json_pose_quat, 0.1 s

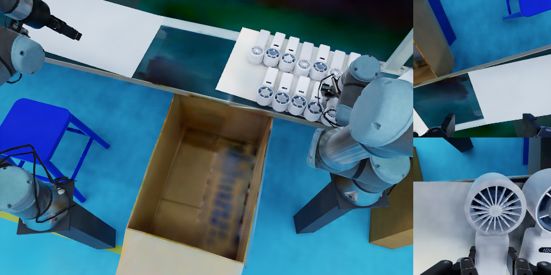R 312 -499 29, 27 -12 -96, 41 91 0, 42. L 448 368 306, 35 -30 -89, 63 78 -2, 88. Camera -294 8 1061, 43 -3 -90, -8 -100 -1
{"right": {"position": [0.312, -0.499, 0.029], "rotation": [0.144, 0.209, 0.967, -0.029], "gripper": 0.042}, "left": {"position": [0.448, 0.368, 0.306], "rotation": [0.222, 0.322, 0.916, -0.087], "gripper": 0.088}}

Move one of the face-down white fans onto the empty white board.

{"right": {"position": [0.313, -0.499, 0.077], "gripper": 0.002}, "left": {"position": [0.474, 0.300, 0.267], "rotation": [0.209, 0.427, 0.873, -0.108]}}
